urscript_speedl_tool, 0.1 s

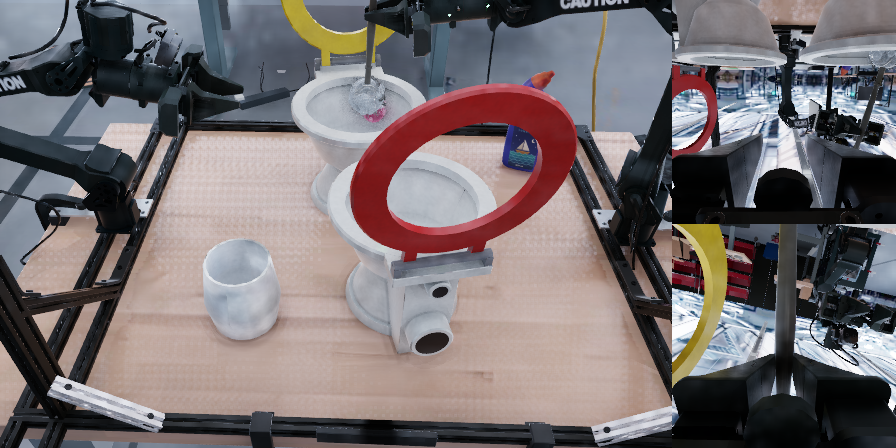R 59 383 932, -99 13 4, -1 22 -98, 13. L -154 440 763, 99 16 -3, 3 1 100, 40. Camera 741, 0 67 74, 100 0 0

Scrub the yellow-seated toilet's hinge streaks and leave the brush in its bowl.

speedl(in_tool([-0.011, -0.025, 0.063, 0.02, -0.06, -0.03]), a=5) # right
rq_move(255) # right
speedl(in_tool([0.000, 0.000, 0.000, 0.00, 0.00, 0.00]), a=5) # left
rq_move(129) # left
